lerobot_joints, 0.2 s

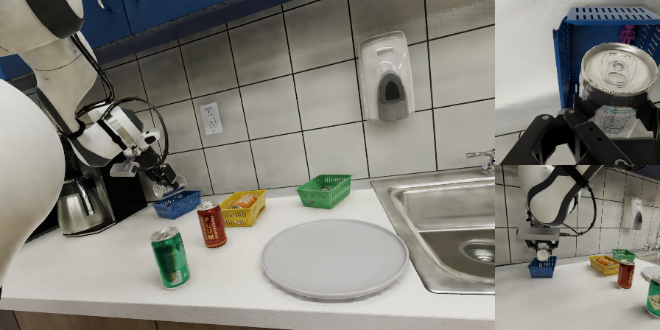R joints 35 38 -10 -89 -27 143 65, 716 315 105, 44 -16 -88, 34 94 0, 57. Camera -39 -269 287, 92 34 -17, 31 -93 -20
{"j1.pos": 35.4, "j2.pos": 38.3, "j3.pos": -9.5, "j4.pos": -88.9, "j5.pos": -27.0, "j6.pos": 143.3, "j7.pos": 65.2, "grip.pos": 65}

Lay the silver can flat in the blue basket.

{"j1.pos": 34.4, "j2.pos": 41.7, "j3.pos": -9.4, "j4.pos": -85.9, "j5.pos": -26.5, "j6.pos": 143.9, "j7.pos": 64.9, "grip.pos": 20}
